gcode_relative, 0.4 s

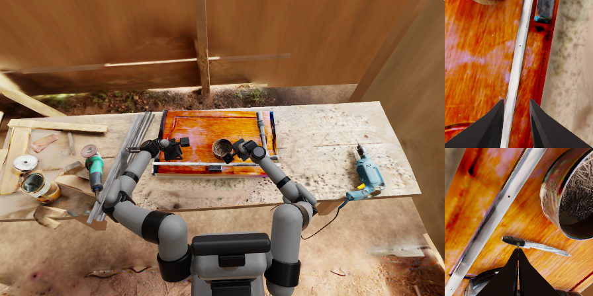R 539 -96 98, 23 7 -97, 83 51 23, 1. L 525 211 138, 6 -44 -90, -99 -12 -1, 27. Camera -109 20 1234, 52 -2 -85, -5 -100 -1

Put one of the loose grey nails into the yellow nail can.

T1 G91 G1 X34.5 Y45.7 Z5.8 A1.4 B-2.6 C-5.8 S0.0
T2 G91 G1 X0.0 Y0.0 Z0.0 A0.0 B0.0 C0.0 S27.9
